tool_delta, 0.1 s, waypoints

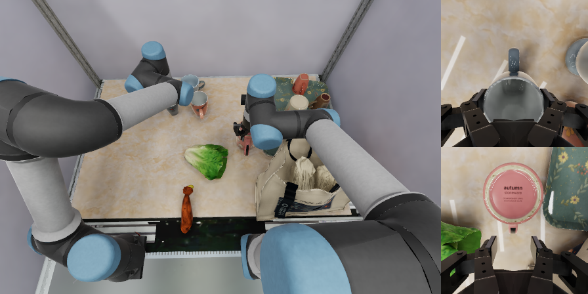R 106 757 409, 0 100 0, 100 0 -4, 44. L -236 834 635, 0 100 1, 86 0 51, 67. Camera 909, -1 90 44, 100 1 0

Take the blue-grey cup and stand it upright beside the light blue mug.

R501500529500500500499 L499497504499499500518
